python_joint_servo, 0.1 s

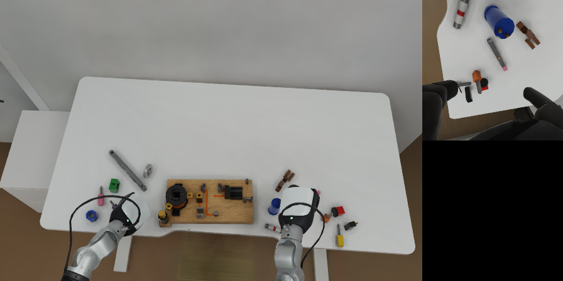R joints 15 -36 7 -39 -91 20 51, 308 -282 163, 29 -40 -87, 96 11 26, 82, tips -8 60 198, -15 162 200, -17 98 120, -37 101 116, -58 103 121. L joints 2 72 -13 -17 62 -25 -26, 300 225 64, 26 33 -91, 65 -75 -9, 38, tips -6 76 200, -5 130 204, 5 92 124, 26 97 121, 46 101 126. Camera -3 -30 1193, 45 0 -89, 0 -100 0
right.servo_j([0.257, -0.630, 0.120, -0.672, -1.589, 0.344, 0.882])
right.gripper.move(0.082)
right.move_thumb(-0.008, 0.060, 0.198)
right.move_index(-0.015, 0.162, 0.200)
right.move_middle(-0.017, 0.098, 0.120)
right.move_ring(-0.037, 0.101, 0.116)
right.move_little(-0.058, 0.103, 0.121)
left.servo_j([0.037, 1.257, -0.227, -0.290, 1.090, -0.435, -0.452])
left.gripper.move(0.038)
left.move_thumb(-0.006, 0.076, 0.200)
left.move_index(-0.005, 0.130, 0.204)
left.move_middle(0.005, 0.092, 0.124)
left.move_ring(0.026, 0.097, 0.121)
left.move_little(0.046, 0.101, 0.126)

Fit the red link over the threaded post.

right.servo_j([0.264, -0.636, 0.106, -0.672, -1.594, 0.346, 0.881])
right.gripper.move(0.090)
right.move_thumb(-0.008, 0.061, 0.198)
left.servo_j([-0.019, 1.234, -0.273, -0.264, 1.142, -0.444, -0.479])
left.gripper.move(0.036)
